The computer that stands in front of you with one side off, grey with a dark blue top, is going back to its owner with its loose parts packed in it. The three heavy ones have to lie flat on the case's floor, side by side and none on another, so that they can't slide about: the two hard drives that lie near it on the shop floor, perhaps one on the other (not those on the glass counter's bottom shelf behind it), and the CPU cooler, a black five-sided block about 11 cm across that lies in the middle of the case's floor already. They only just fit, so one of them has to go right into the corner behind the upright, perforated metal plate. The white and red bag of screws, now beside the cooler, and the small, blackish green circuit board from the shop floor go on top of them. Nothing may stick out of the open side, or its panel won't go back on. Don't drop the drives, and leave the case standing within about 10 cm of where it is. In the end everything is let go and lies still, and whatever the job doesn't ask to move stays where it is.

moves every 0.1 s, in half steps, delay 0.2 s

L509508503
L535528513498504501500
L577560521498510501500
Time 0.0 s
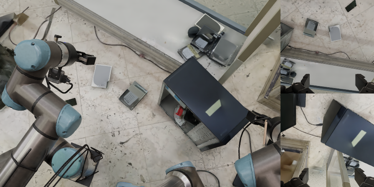C573 R609707296516588544406500534087 L452707355516588544406500535087

L627602529496516501500
L674646526494522500500
L716688511492528500500
L676658502492522502500
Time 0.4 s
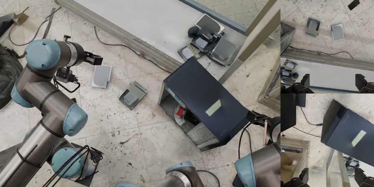C573 R609707296516588544406500534087 L462715358518589543408500539087

L693686476492526502500
L702710444493528504500
L662672448494524502500
L671700416493528504500
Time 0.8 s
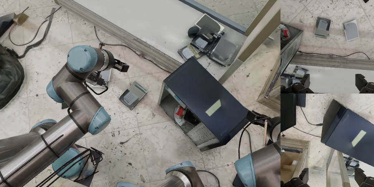C573 R609707296516588544406500534087 L486737358522590537413501549087

L619648431495520504500
L627678400493526504500
L622702368493530504500
L596666386495524504500
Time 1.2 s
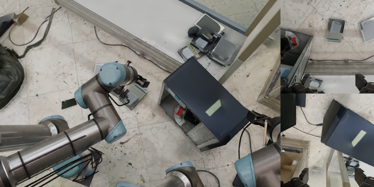C573 R609707296516588544406500534087 L505758349524591533418501557087

L584680362495528506500
L566680349495528506500
L547684336495530506500
L528674335497530505500
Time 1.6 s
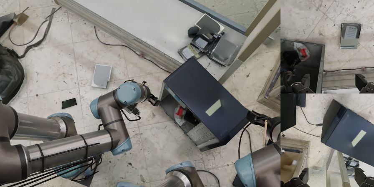C573 R609707296516588544406500534087 L517780334526593527425501566087

L508650352497528505500
L495620376499524504500
L488584412499518504500
L489554443499512502500
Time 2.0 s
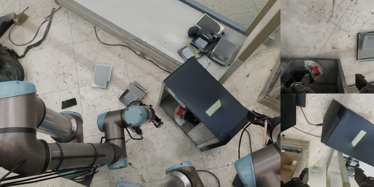C573 R609707296516588544406500534087 L521801315527594523434501575087

L492530467501506502500
L495516483
L498508492
L499504496
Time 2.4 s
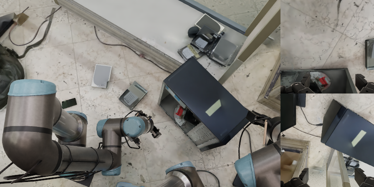C573 R609707296516588544406500534087 L520807308527594521438500578087

hold
hold
hold
hold
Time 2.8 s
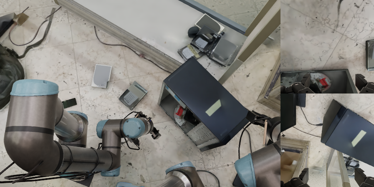C573 R609707296516588544406500534087 L520807307527594522438500578087

hold
L509500503
L531502512501500496500
L565508522504500493500
L601520539507500488500
L631536555510502485500
L652554570513500481500
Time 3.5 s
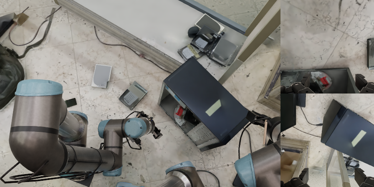C573 R609707296516588544406500534087 L524808309529593523438500578087

L660576582515500479500
L654594592517500478500
L640608594517500480500
L617612591518500482500
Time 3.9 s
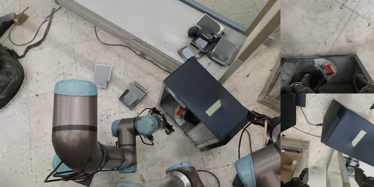C573 R609707296516588544406500534087 L543815317536589527438501578087

L590604580514498485500
L562582561511498488500
L537556541508498491500
L520534525505500494500
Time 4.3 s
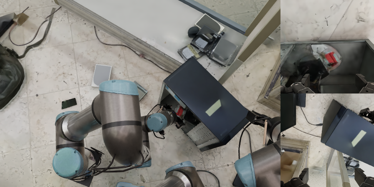C573 R609707296516588544406500534087 L556827327542585533438500578087

L510518514
L504508507
L501504504
hold
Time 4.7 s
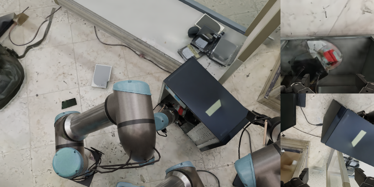C573 R609707296516588544406500534087 L559832330544583535438500578087

hold
hold
hold
hold
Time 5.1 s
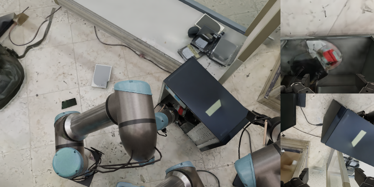C573 R609707296516588544406500534087 L559832330544583535438500578087

L505506509500500500471
L510512518500500500471
L512518528500500500471
L514522533
L515524535500500500480
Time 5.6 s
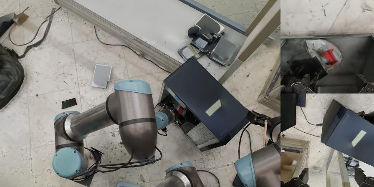C573 R609707296516588544406500534087 L559833332544583535438500578079

L515526537500500500495
L513524531
L514524533500500500479
L514524533500500500479
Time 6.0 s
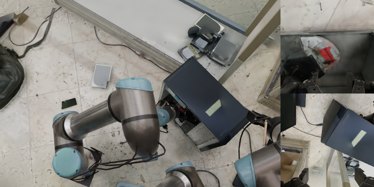C573 R609707296516588544406500534087 L561835336544583535438500578058

L517526535500500500478
L517528535
L517528535500500500487
L512522528
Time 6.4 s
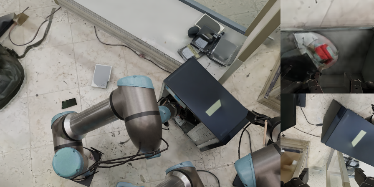C573 R609707296516588544406500534087 L563838340544583535438500578037

L514526525500500500493
L515528523501500502494
L514528521501500502494
L517532516
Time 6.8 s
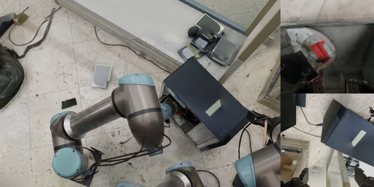C573 R609707296516588544406500534087 L565841343544583535438500578037

L518534511
L519536509
L521532502
L524526495
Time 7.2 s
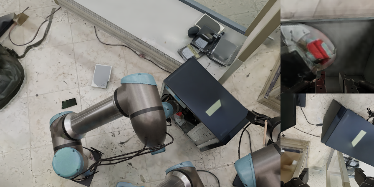C573 R609707296516588544406500534087 L567845345544583535438500578031

L527520486498500501532
L531514476498500501532
L533512471500500500532
L535510469500500500532
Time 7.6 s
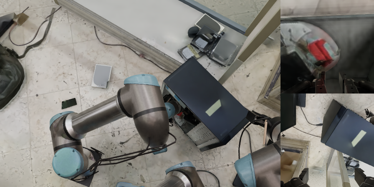C573 R609707296516588544406500534087 L570848345544583535438500578031

L536508466500500500524
L538508466500500500509
L529506473
L529506471500500500525
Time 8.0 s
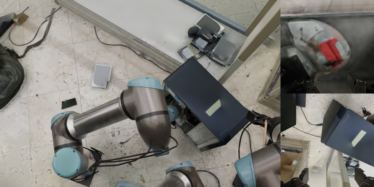C573 R609707296516588544406500534087 L574849341544583535438500578063

L529506471500500500524
L532508468500500500524
L534508467500500500524
L536508466500500500516
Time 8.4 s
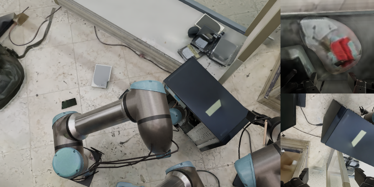C573 R609707296516588544406500534087 L578850338544583535438500578071

L531506472
L524504476
L519504480
L514502483
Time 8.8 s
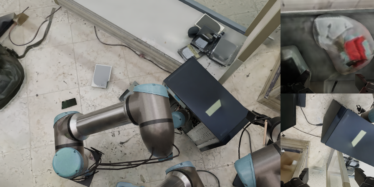C573 R609707296516588544406500534087 L581851334544583535438500578087

L512502484
L511502486
L509500489
L506500492
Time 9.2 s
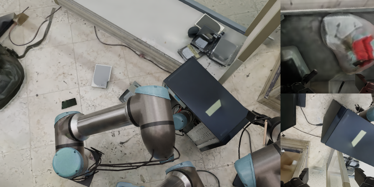C573 R609707296516588544406500534087 L583851333544583535438500578087

L504500493
L494496495500498500500
L484492501498496501500
L474488504
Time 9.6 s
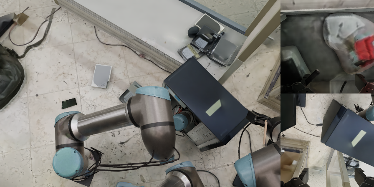C573 R609707296516588544406500534087 L584851332544583535438500578087

L466486506498486501500
L460484506497480503500
L455484503497474503500
L452486502495470504500
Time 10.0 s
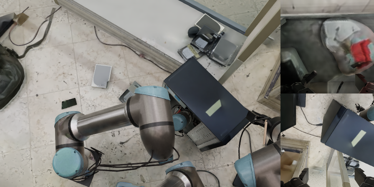C573 R609707296516588544406500534087 L580850333542583536435500576087

L464488498497476503500
L464490498497476503500
L466490498497476503500
L465490496497474503500
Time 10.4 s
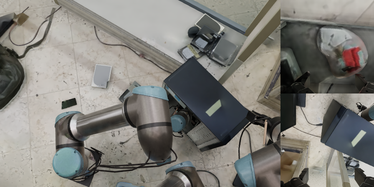C573 R609707296516588544406500534087 L575849333537585539427500568087

L465490496495474504500
L467490495497476503500
L470490496497478503500
L472490498497480503500
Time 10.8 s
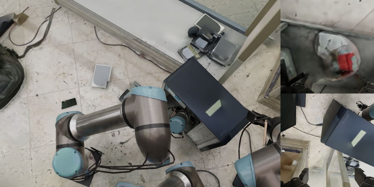C573 R609707296516588544406500534087 L571848333531586541420500560087

L474492497496480501500
L476492497496482501500
L479492498498484501500
L480492497498486501500
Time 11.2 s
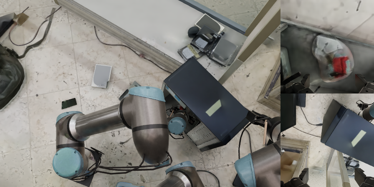C573 R609707296516588544406500534087 L567847333527587542415500553087

L482494497498488501500
L485494498499488502500
L487494498499490502500
L489494497499490502500
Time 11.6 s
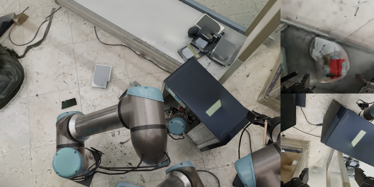C573 R609707296516588544406500534087 L565847332524587542412501548087

L491494497498492501500
L493496498
L493496498
L493496498500496500500
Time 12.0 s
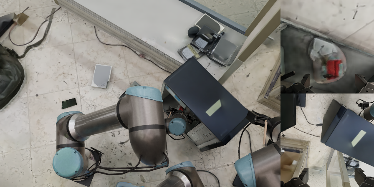C573 R609707296516588544406500534087 L564846332522588543411500545087

L493496498500494500500
L493496498500494500500
L493496498500494500500
L491496498500494500500
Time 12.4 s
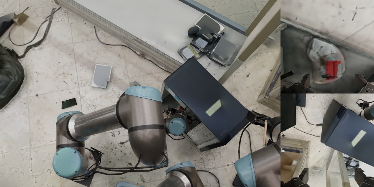C573 R609707296516588544406500534087 L563846332521588543410500543087

L491496498500494500500
L491496498498494501500
L493496498498494501500
L493496498499494502500
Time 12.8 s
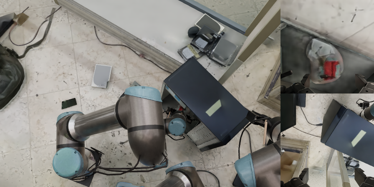C573 R609707296516588544406500534087 L562846332520588543409500541087

L495496497
L498496499
L499496498
L501496498
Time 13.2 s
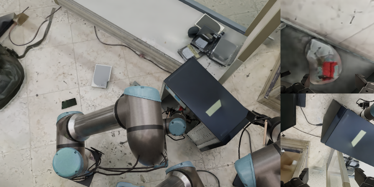C573 R609707296516588544406500534087 L561846332518589543408500539087

L501496498
hold
hold
hold
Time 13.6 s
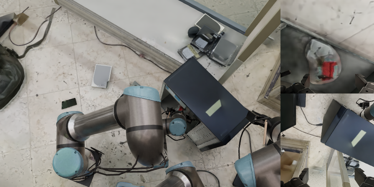C573 R609707296516588544406500534087 L561845332517589543408499538087

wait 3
L502524501
L504566501
L504588501
L504578501
L502558501
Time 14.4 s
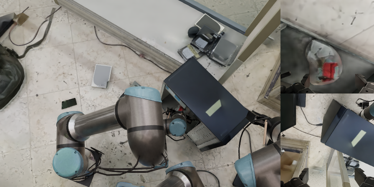C573 R609707296516588544406500534087 L561849332518588543408500538087

L502534499
L500518500
L500510500
L500506500
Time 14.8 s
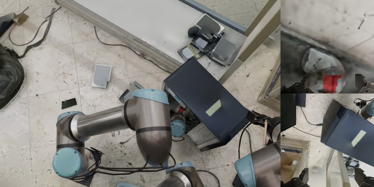C573 R609707296516588544406500534087 L562855332518588543408500538087

hold
hold
hold
hold
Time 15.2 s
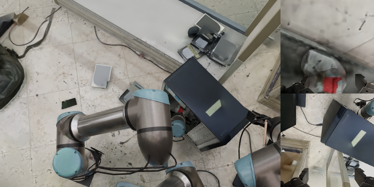C573 R609707296516588544406500534087 L562856332517588543408500538087

hold
L500498500499500498460
L500498500499500498460
L500498500501500498460
hold
